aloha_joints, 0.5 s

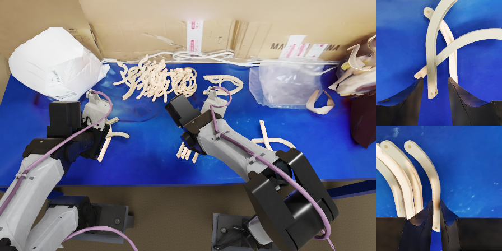R joints 40 94 51 -37 18 57, 230 -65 16, 32 -13 -94, -32 -95 2, 8. L joints 3 60 26 -29 5 22, 205 240 32, 46 -6 -89, -32 -94 -10, 33. Camera 11 -41 815, 33 2 -94, 8 -100 1
[0.054, 1.042, 0.448, -0.504, 0.087, 0.381, 0.38, 0.705, 1.646, 0.890, -0.644, 0.309, 0.995, 0.09]

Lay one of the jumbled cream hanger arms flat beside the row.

[0.054, 1.042, 0.448, -0.504, 0.072, 0.373, 0.32, 0.705, 1.646, 0.890, -0.644, 0.309, 0.995, 0.00]
